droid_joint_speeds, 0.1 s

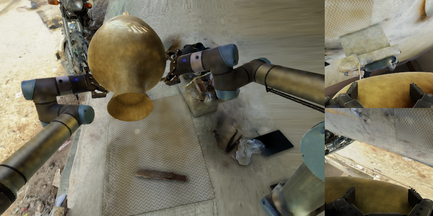R joints 99 -82 107 -175 -49 -51, 583 -68 414, 53 75 -38, -82 34 -47, 88. L joints 67 -73 95 -169 -137 52, 615 147 411, 24 -89 -38, 91 8 40, 87. Camera -9 -1 925, 60 -4 -80, -25 -96 -14

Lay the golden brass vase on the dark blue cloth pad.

[-0.07, -0.01, 0.00, 0.05, 0.06, -0.04, 0.00, -0.04, 0.04, -0.04, -0.04, 0.04, -0.05, 0.01]
